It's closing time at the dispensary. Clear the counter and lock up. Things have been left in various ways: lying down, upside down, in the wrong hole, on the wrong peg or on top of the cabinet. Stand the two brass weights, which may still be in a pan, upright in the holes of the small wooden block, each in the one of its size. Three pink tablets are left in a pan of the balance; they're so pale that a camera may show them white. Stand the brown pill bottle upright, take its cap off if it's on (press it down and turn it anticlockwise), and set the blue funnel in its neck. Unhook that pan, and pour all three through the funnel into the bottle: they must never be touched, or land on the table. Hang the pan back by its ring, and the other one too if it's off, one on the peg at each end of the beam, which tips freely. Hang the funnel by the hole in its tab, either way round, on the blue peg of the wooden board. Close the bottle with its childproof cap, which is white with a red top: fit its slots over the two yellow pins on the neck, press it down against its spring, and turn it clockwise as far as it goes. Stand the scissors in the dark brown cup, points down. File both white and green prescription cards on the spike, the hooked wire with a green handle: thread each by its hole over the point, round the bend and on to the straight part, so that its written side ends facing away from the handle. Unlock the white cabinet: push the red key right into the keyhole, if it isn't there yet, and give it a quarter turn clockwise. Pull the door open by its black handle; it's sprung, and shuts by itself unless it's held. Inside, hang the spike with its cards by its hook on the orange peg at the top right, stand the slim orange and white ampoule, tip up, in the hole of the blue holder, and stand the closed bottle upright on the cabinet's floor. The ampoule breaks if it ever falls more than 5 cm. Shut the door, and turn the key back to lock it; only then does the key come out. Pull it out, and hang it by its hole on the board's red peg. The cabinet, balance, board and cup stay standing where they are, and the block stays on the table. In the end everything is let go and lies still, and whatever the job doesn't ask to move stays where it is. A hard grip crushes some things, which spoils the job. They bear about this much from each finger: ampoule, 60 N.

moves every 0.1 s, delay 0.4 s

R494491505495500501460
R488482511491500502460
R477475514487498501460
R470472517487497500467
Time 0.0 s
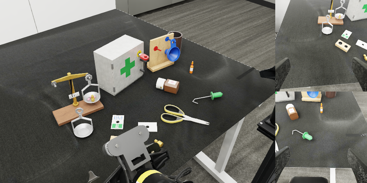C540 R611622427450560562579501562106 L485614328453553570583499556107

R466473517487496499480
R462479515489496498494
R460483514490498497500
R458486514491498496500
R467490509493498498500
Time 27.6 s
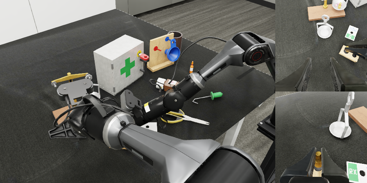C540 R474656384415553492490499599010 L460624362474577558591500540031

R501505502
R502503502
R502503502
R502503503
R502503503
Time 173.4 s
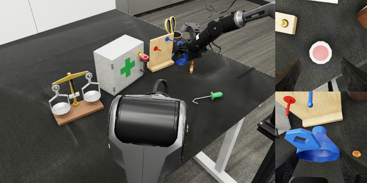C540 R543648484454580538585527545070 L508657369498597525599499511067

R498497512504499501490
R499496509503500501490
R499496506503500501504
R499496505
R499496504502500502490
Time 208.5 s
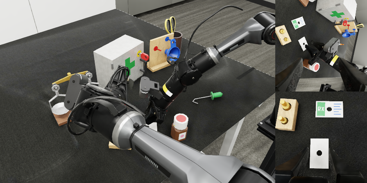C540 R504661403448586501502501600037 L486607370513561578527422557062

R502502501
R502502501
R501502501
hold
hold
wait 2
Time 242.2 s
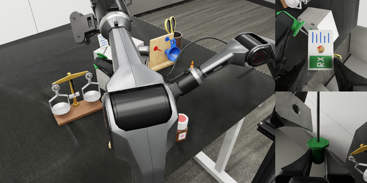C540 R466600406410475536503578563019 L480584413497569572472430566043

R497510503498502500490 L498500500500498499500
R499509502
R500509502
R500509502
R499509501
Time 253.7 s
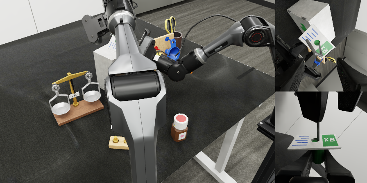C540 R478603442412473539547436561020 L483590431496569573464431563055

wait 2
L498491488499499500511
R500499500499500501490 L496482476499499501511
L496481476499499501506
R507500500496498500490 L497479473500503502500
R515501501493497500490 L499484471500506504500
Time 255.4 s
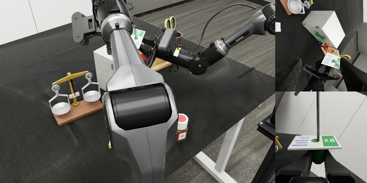C540 R497604444408483536540453579020 L480590411496574567492433574066

R521506479478490497490 L497533498492519512500
R521507479478490496490 L497532498492519513500
R521507479478490496490 L497532498492519513500
R522507479479490496490 L498532497492519513500
R522507479479491496490 L497533498492519513500
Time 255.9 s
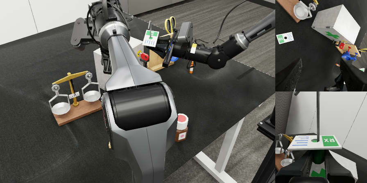C540 R508604439404493528529475592020 L479600409498580560521442579066

R522507479479491496490 L495533497493519514500
R521506480479491496490 L495533497493519514500
R520506481480492497490 L496532497492520514500
R517506484484493497490 L498532497492521512500
R514505488487495497490 L499532497492521511500
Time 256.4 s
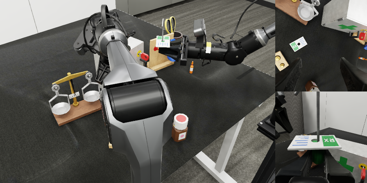C540 R518604430401502516516504599020 L478612408499586551549457575066

R509505493493497497490 L499532496493522509500
R504505497496499498490 L499531496493522508500
R501505500 L499531496493523507500
R500504501 L499531496493523507500
R500503501 L499531496493523506500
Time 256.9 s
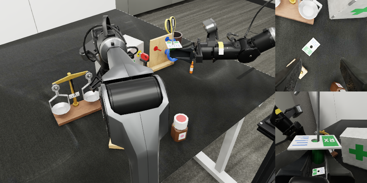C540 R524604424400506507508524597020 L477623406498591542572472564066

R500503501 L499531495493522506500
R500503501 L499531495493522505500
R500503501 L499531495493522505500
R500502501 L498531495493522506500
L498531495493521506500
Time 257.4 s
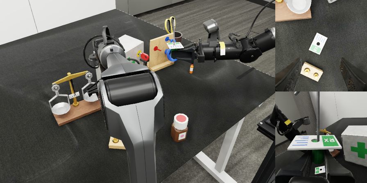C540 R525604424400507506508526596020 L478636405500595531593488535066

L498531496494519506500
L497530497495516505500
L499526499496512503500
L500522500498507502500
L501518500499504501500
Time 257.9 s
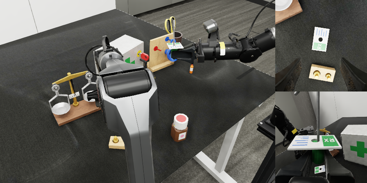C540 R525605424401508507508526596020 L478647404502598522599496510066

L501515500
L501513500
L501512499
L501512499
L501512499
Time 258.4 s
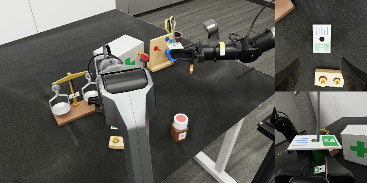C540 R525605424401508507508526596020 L477656404501598518600500498066

L501511499
L501508499
L501505498
L501504498
L501503498
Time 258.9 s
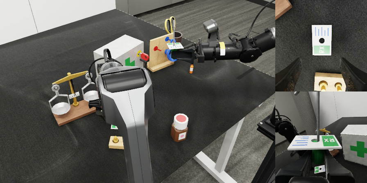C540 R525605424401508506508526596020 L477660404500598518600500498066

L501503498
L501502498
hold
hold
hold
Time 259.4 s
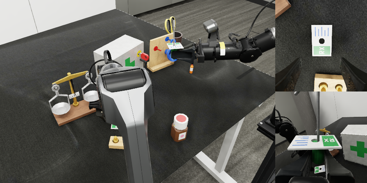C540 R525605424401508506508526596020 L477661404500598518600500497066

hold
L500507503
L501514505
L501519505
L501518504
L500515503
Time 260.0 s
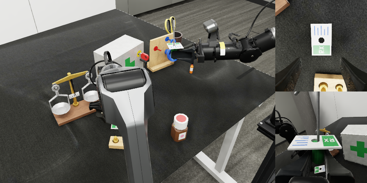C540 R525605424401508506508526596020 L477661404500598518600500497066

L500510502
L501508501
L501508501
L501510501
L501511501
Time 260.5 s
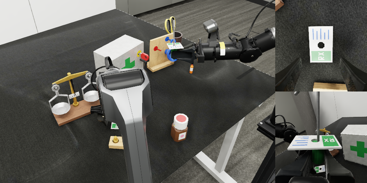C540 R525605424401508506508526596020 L478667405500598518600500497066

L501510501
L501507500
L500504500
L500502500
L500503500
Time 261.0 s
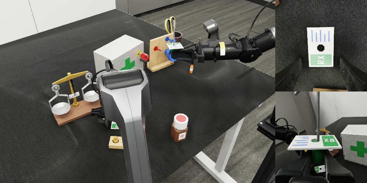C540 R525605424401508506508526596020 L478671406500598518600500497066

L500502500
L500502500
L500502500
L500502500
L500502500
L500502500
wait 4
L500502500500500499473
L500502500500500499473
L499502499499500500485
L498501498
L498501498
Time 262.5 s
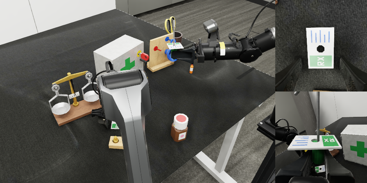C540 R525605424401508506508526596020 L478672406500598518600500497060

L499501498
L499501498499500500506
L499501499
L499501498
L498501498
L498501498
L498501498
L498501498
L498501498
L497486498
L497471498499501502500
L496468498
L496458492501506506500
L497453485503510509500
L498457483503511509500
L499456483503512509500
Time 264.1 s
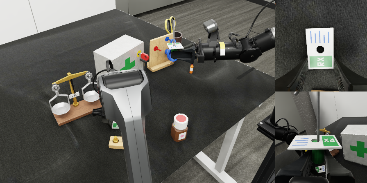C540 R525605424401508506508526596020 L479670406501599517600499496043

L499454483504513509500
L499454484505513510500
L500453483506515511500
L501453481507516513500
L501451479508518514500
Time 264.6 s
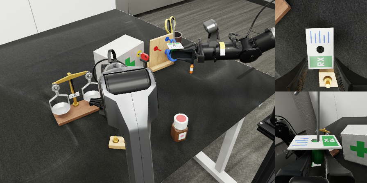C540 R525605424401508506508526596020 L477656401494598520598509485043

L501450478508519514500
L500463486506513510500
L500463486506513510500
R500501501 L501461483506514511500
L501466485505513510500
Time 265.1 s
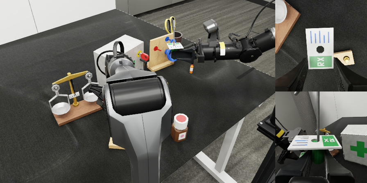C540 R525605424401508506508526596020 L477640394485594530591525466043

R498501491496499499490 L501463483506514511500
R495500481493497498490 L502461479506515512500
R495500482493497498490 L502467482505512510500
R493499475490496498490 L501466482505512511500
R490497467488494499490 L501465480505513511500
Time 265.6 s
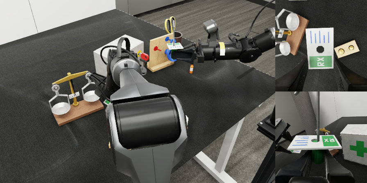C540 R525605424401508506508526596020 L477627389480589542577540451043

R491496469489495499490 L501467481504512510500
R490496467488495499490 L501465480505513510500
R489496463486494498490 L501464479505513510500
R490496467487494498490 L502467480505511509500
R490496465487494498490 L502466480505511509500
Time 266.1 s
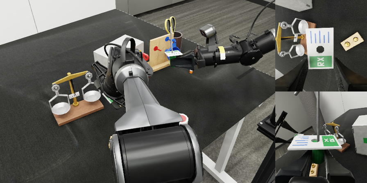C540 R523607412401513498503538593020 L478614383477582552560555441043

R489497462486494498490 L501463479506512509500
R490496466487495498490 L501466481506511508500
R490496464487494498490 L506467485507512509500
R489496461486493498490 L511468488508512510500
R490496465487494498490 L512472490507511509500
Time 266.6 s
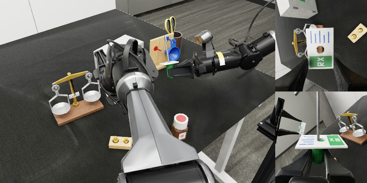C540 R519607400402515488497551586020 L478604378476576560542564436043

R490496463487494498490 L515473492507512509500
R490495461486493498490 L519474494507514510500
R491495465488494499490 L519477495507512509500
R492494467489494499490 L521475495509514510500
R492493467490494500490 L522473494509515512500
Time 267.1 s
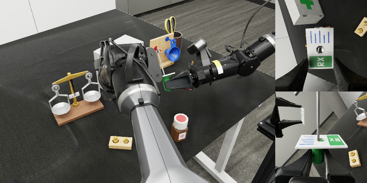C540 R516608384404517476493566574020 L480594373477569569520573434043

R494491476492496501490 L523472493510517514500
R496491486496498502490 L523472493510518515500
R498491494498499502490 L520475495509515513500
R498490496499499503490 L518478496508512511500
R499491497 L516489501506507506500
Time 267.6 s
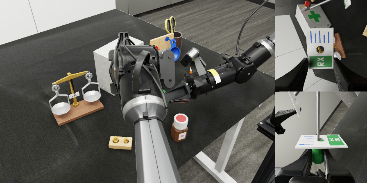C540 R513609372407517467491576564020 L489588373484561578499579438043

R499491497 L513497504505503503500
R499493497 L511502506504500500500
R499495497 L506501503503499500500
R500497498 L505500502
L505501502
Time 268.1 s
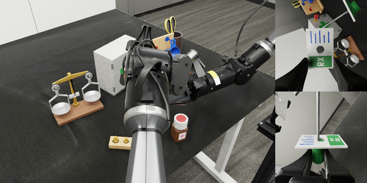C540 R512609370407516466490578562020 L498583374492552585476581447043

L505502503501500499500
L504501503
L505501502
L505501502
L504501502
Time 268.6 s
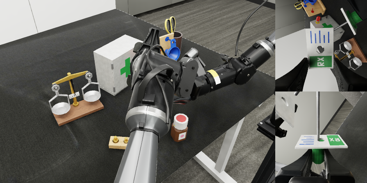C540 R512607370407514465489578562020 L500585376491551586475582449043

L502498501
L501496499
L499495498
L499495498
L499495497
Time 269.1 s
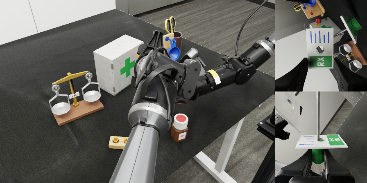C540 R512607370407514465489578562020 L503587378492551585475582448043

L499495497
L499496498
L499498499
hold
hold
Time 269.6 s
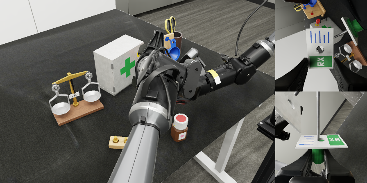C540 R512607370407514465489578562020 L503587378492551586475582449043

L498499501
L498499504
L497499506
L497498508
L498497509
L499498509
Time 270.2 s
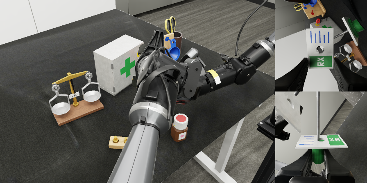C540 R512607370407514465489578562020 L503587378491551586475582449043

L500497507
L500497505
L501497503
L501497502
L501497502
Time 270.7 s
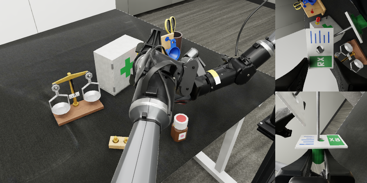C540 R512607370407514465489578562020 L501587380491551586475582448043

L501497502
L500497502
L500498501
hold
hold
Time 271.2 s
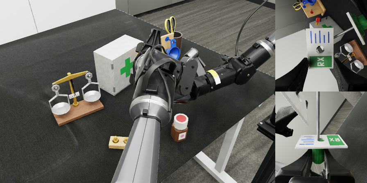C540 R512607370407514465489578562020 L502587381491551585475582448043

hold
R501506503504500500490 L500500503
R502511506509499501490 L499501505499500500500
R501512507511498502490 L499502507
R500512508510499502490 L498503507498501499500
R499511509510499503490 L498503507497501499500
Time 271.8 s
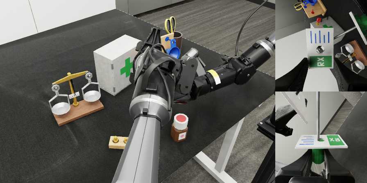C540 R512607369407514465488577562020 L502587382492551586475582449043

R499511510510499503490 L497502506497501499500
R498511511511499503490 L497503506496500499500
R498510511511499503490 L497505504495500499500
R498510511512499503490 L497506503495500499500
R499510511512499503490 L498507502495500499500
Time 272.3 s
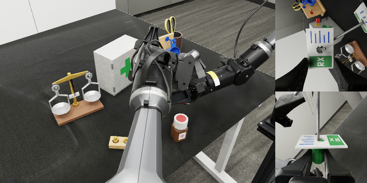C540 R512610371408515464483568571020 L501588384492553585475581447043

R499510510511499503490 L499507501495500499500
R499509509510499503490 L499507500496500499500
R499507507508499502490 L499507499497499499500
R499503504504500502490 L499504499
R498499501500501501490 L499501500499500500500
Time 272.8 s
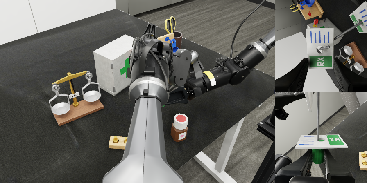C540 R511613375408516465479556580020 L500588387494557582476579444043

R498496500498501501490 L500500501500500500500
R498497500
R498497500
R498498500
R498498500
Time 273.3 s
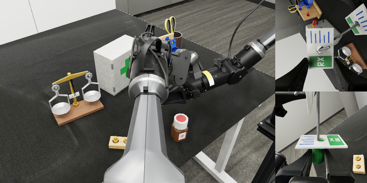C540 R511614377407515465477550584020 L500589387495558581477578442043

R499498500
R499498500
hold
hold
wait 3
R498502505506499502490 L500502501499500499500
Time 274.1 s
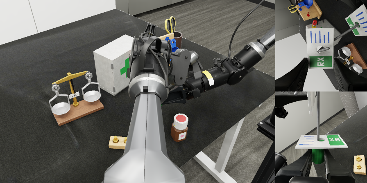C540 R510613376407515466477550583020 L500589387495558581477579443043

R497504510513498505490 L500504501497500499500
R494502514518498508490 L499504502496501499500
R493499516521497509490 L499505501495501498500
R492498516521497509490 L500505501494501498500
R493497516521497509490 L500505500494501498500
R494498516521497509490 L500505500493502498500
R495499516521497509490 L500505500493502498500
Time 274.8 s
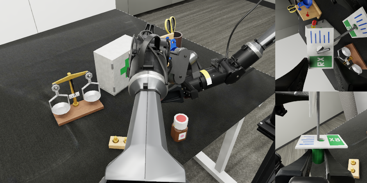C540 R509614380407514466473537589020 L500590388495560580478578441043

R495500516521497508490 L500505501493502498500
R495501516522497508490 L501505500494501498500
R495500516521497507490 L501505500494501498500
R495498516521497508490 L501505500494502498500
R495497517521498507490 L500505500494502498500
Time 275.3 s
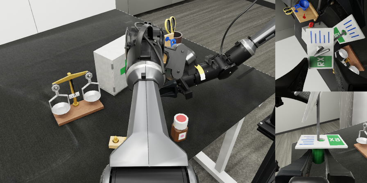C540 R506613387407512466467510594020 L499590390498565576479574436043

R495497517521498507490 L501504500494502498500
R495497516519498506490 L501507503495502498500
R496498514517498505490 L501510505496501498500
R497498511514499504490 L501513506496501498500
R498499509510499503490 L501513505497501499500
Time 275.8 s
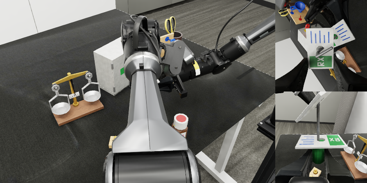C540 R503612393407512466465484592020 L499591391499569572481571432043

R498500509507500502490 L501511504
R499500508506500502490 L501510503
R499500506505500501490 L501510502498501499500
R501503504504500500490 L501508500
R502507503 L502505498497501499500
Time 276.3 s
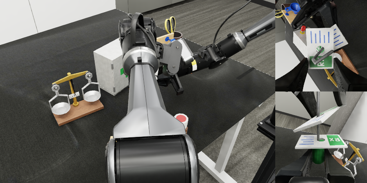C540 R501611397407511466464465586020 L499595393501572569481568429043

R503509503502500498490 L502502496
R503508503 L502502496
R503508503 L502501497
R503508503 L502501497
R503507503 L502501497
